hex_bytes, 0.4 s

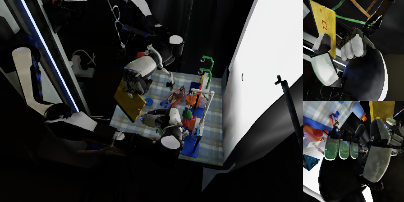R -17 601 399, -67 -3 75, -64 -49 -59, 17, tips 50 99 67, 58 64 77, 27 85 -4, 45 78 -12, 57 81 -32. L -63 579 469, -54 84 -5, -65 -46 -60, 6, tips 38 -89 70, 39 -60 75, 18 -76 6, 34 -76 -8, 48 -75 -21. Camera 815, 0 79 61, 100 0 0

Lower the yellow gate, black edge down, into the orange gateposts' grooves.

8017FC7CC800800800C06800800800800800800800800800800800800800800800800800800800800800FFF800800800800800800800800800800800800800800800
